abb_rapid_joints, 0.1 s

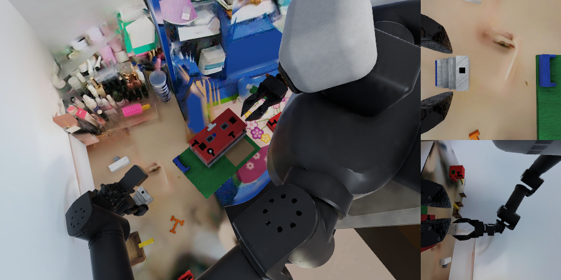R joints 34 -50 18 -110 -27 -36 43, 200 -70 217, 25 97 0, 97 -25 0, 15. L joints -59 66 -89 -90 3 5 -57, 391 319 44, -7 -25 -97, -96 28 0, 63. Camera 111 304 1000, 17 -30 -94, -86 -51 0
T_ROB_R: MoveAbsJ [34.4,-49.9,18.5,-110.0,-26.7,-36.0,43.4], vmax, fine, tool0;
T_ROB_R: g_MoveTo 15.4;
T_ROB_L: MoveAbsJ [-59.4,65.6,-88.8,-90.0,2.6,4.5,-57.3], vmax, fine, tool0;
T_ROB_L: g_MoveTo 62.6;

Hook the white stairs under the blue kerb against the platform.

T_ROB_L: MoveAbsJ [-58.0,63.6,-89.5,-87.4,2.2,3.7,-55.7], vmax, fine, tool0;
T_ROB_L: g_MoveTo 63.8;
